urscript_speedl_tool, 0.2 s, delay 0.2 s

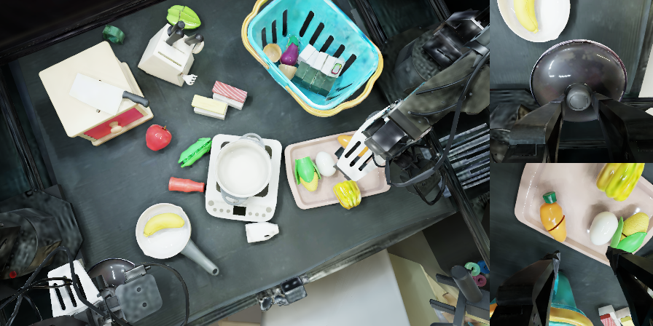R 220 602 102, 6 100 -2, -71 3 -70, 48. L -222 547 -158, 0 100 0, 41 0 -91, 26. Camera 714, 1 99 12, 100 -1 0

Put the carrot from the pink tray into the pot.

speedl(in_tool([0.009, -0.014, 0.015, 0.04, -0.04, -0.13]), a=5) # right
rq_move(50) # right
speedl(in_tool([0.000, 0.000, 0.000, 0.00, 0.00, 0.00]), a=5) # left
rq_move(255) # left
